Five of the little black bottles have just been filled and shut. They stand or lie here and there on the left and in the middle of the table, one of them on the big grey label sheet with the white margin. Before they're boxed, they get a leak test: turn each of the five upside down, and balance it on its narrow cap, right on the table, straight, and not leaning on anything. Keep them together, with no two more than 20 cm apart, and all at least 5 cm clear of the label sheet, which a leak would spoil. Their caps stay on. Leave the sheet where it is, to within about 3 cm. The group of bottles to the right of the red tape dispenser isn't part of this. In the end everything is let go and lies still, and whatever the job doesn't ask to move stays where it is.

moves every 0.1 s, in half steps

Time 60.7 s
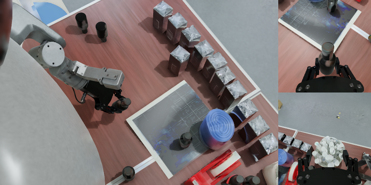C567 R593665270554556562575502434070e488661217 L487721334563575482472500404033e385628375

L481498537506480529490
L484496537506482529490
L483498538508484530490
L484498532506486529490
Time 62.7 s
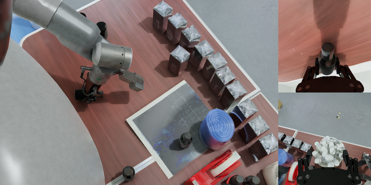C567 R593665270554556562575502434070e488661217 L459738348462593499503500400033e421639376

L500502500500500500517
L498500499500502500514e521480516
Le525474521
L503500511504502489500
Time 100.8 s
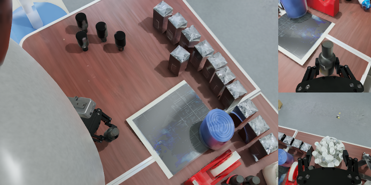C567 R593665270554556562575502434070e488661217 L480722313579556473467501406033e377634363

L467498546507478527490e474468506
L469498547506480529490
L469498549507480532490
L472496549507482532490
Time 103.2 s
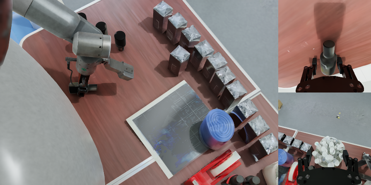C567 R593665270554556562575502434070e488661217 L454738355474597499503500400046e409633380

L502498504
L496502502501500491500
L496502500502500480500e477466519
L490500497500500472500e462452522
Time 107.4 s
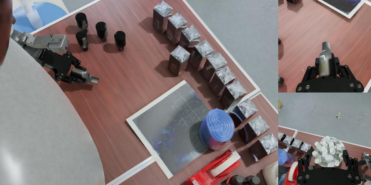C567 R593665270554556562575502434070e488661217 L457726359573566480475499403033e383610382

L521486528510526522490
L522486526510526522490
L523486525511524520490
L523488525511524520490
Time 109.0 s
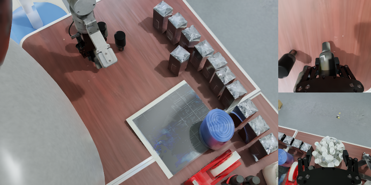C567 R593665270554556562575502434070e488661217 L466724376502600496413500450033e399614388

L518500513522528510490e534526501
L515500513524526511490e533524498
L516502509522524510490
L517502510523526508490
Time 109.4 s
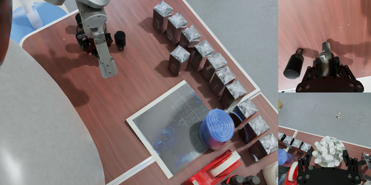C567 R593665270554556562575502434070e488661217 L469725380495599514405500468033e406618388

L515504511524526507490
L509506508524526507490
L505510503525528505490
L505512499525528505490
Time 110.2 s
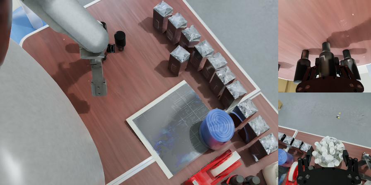C567 R593665270554556562575502434070e488661217 L471729381498591541400500496033e417622388

L502504504
hold
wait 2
L500504500
L500506500
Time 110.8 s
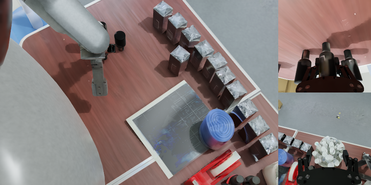C567 R593665270554556562575502434070e488661217 L471730382498591542400500496033e418622388

L500500500
L500500500
L498498499
hold
hold
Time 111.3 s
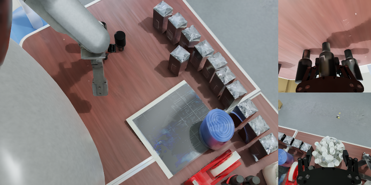C567 R593665270554556562575502434070e488661217 L471729382499591542400500496033e418622388

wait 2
L500498500500500500517
L500498500500500500517
L500498500500500500515
hold
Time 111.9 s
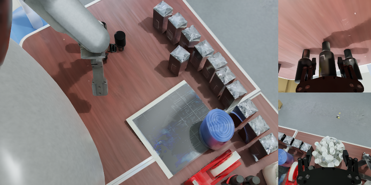C567 R593665270554556562575502434070e488661217 L471729382498591541400500496048e418622388

hold
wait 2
L499480497
L500460493
L503436490
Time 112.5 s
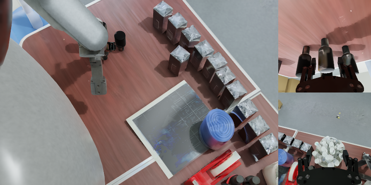C567 R593665270554556562575502434070e488661217 L471723380498591541400500496049e417619389

L504418489
L508416491e502448517
L507422492e506446517
L507434500503500499521
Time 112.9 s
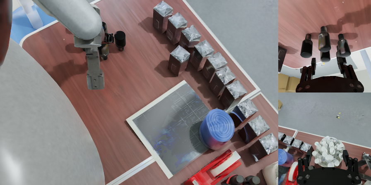C567 R593665270554556562575502434070e488661217 L471708378497591541400499496052e417610392

L506448501501500498521
L506462501501500498513
L503472502e509468508
L506482501e515468506
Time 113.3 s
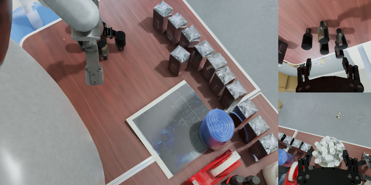C567 R593665270554556562575502434070e488661217 L471701378497591541400499495069e417605393

L507484504
L504492500
hold
hold
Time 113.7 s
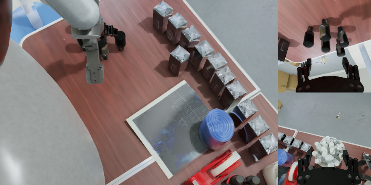C567 R593665270554556562575502434070e488661217 L471699378498591542400500496069e418603394

hold
hold
hold
hold
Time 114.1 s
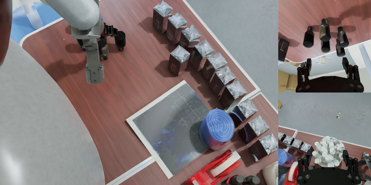C567 R593665270554556562575502434070e488661217 L471699378498591542400500496069e418603394

hold
hold
hold
hold
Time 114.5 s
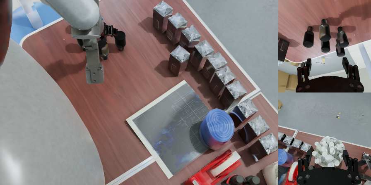C567 R593665270554556562575502434070e488661217 L471699378498591542400500495069e418603394

hold
hold
hold
hold
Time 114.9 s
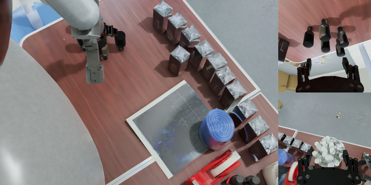C567 R593665270554556562575502434070e488661217 L471699378498591542400500495069e418603394

done
